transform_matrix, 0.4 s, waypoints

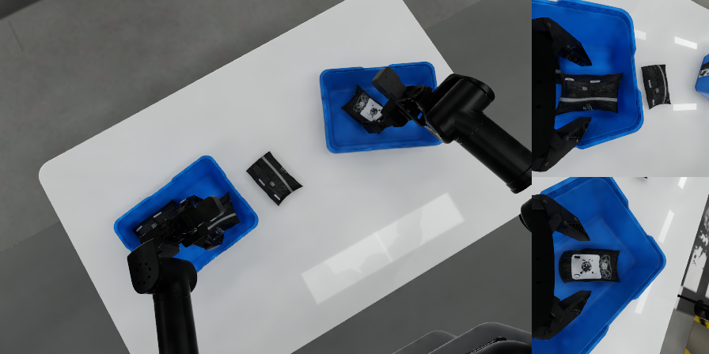R 537 -326 33, 37 18 -91, 42 -91 0, 100. L 483 203 30, 1 -41 -91, -100 -3 0, 100. Camera 365 109 1167, 13 -7 -99, -48 -87 0
right matrix: 0.828 0.417 0.374 0.537 0.378 -0.909 0.176 -0.326 0.414 -0.004 -0.910 0.033; gripper: 0.100
left matrix: 0.027 -1.000 0.010 0.483 -0.913 -0.029 -0.408 0.203 0.408 0.002 -0.913 0.030; gripper: 0.100

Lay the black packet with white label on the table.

right matrix: 0.830 0.417 0.371 0.536 0.377 -0.909 0.177 -0.326 0.411 -0.007 -0.912 0.011
left matrix: 0.027 -1.000 0.012 0.484 -0.912 -0.030 -0.408 0.203 0.408 0.000 -0.913 0.011
